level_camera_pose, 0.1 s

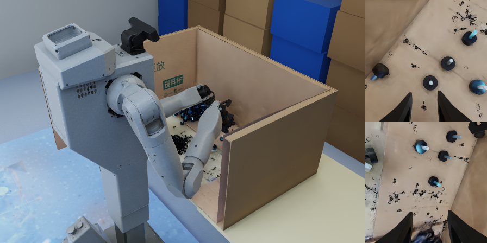R 236 1179 1650, 32 86 39, 51 -50 70, 39. L 235 1238 1816, 57 79 -20, -33 0 -95, 29. Camera 1305, 0 56 83, 100 0 0
R559795663532586539551450570039 L559810704557579480467500405029

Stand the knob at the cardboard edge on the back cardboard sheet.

L558807704558579480467500406030
